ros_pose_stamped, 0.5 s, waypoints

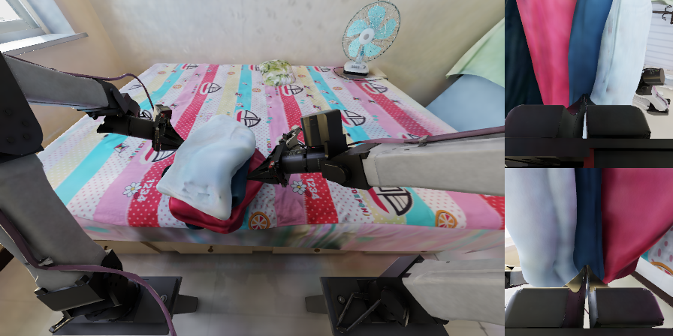R 250 2 144, 32 83 -46, -14 -44 -89, 0. L 365 208 149, 22 -87 -44, 5 -44 90, 0. Camera -10 0 468, 66 0 -75, 0 -100 0
right_pose: {position: {x: 0.2504, y: 0.0019, z: 0.1443}, orientation: {x: -0.843, y: 0.145, z: -0.103, w: 0.507}}
right_gripper: {position: 0.0000}
left_pose: {position: {x: 0.3651, y: 0.2080, z: 0.1493}, orientation: {x: 0.844, y: 0.079, z: 0.079, w: 0.524}}
left_gripper: {position: 0.0000}

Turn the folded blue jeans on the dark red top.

right_pose: {position: {x: 0.2477, y: 0.0029, z: 0.1447}, orientation: {x: -0.843, y: 0.135, z: -0.096, w: 0.512}}
left_pose: {position: {x: 0.3575, y: 0.1978, z: 0.1433}, orientation: {x: 0.846, y: 0.083, z: 0.055, w: 0.524}}
